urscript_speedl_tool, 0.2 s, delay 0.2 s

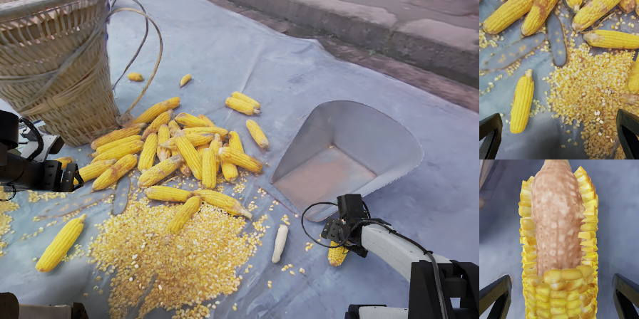R 349 761 387, 22 90 37, 86 0 -51, 87. L -437 492 391, -1 88 47, 100 1 2, 98. Camera 798, 1 72 70, 100 -2 0

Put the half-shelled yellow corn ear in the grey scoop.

speedl(in_tool([0.000, 0.000, -0.001, 0.00, 0.00, 0.00]), a=5) # right
rq_move(26) # right
speedl(in_tool([0.000, 0.000, 0.000, 0.00, 0.00, 0.00]), a=5) # left
rq_move(0) # left
